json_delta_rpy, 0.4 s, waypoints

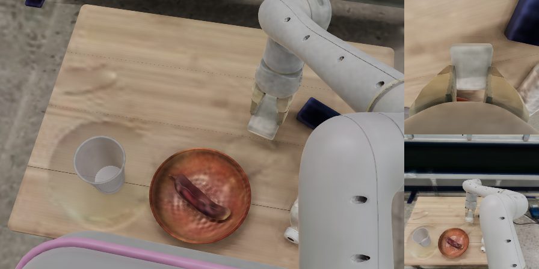R 651 -14 60, -25 6 -97, -25 -97 0, 52. Camera 131 43 1068, 40 7 -91, 17 -98 0

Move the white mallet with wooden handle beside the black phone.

{"arm": {"position": {"x": 0.8, "y": -1.5, "z": 10.2}, "grip": 0.08}}
